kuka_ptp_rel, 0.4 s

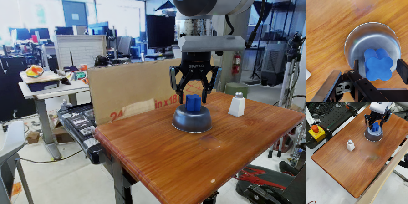R joints 20 27 -15 -116 9 143 30, 595 36 71, 0 0 -100, 53 85 0, 64. Camera 265 417 245, 76 -56 -34, -59 -81 0

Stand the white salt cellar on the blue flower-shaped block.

PTP_REL {A1 -2.65, A2 -6.10, A3 -0.98, A4 -3.26, A5 -2.20, A6 -2.02, A7 -9.16}
GRIP(63.4)
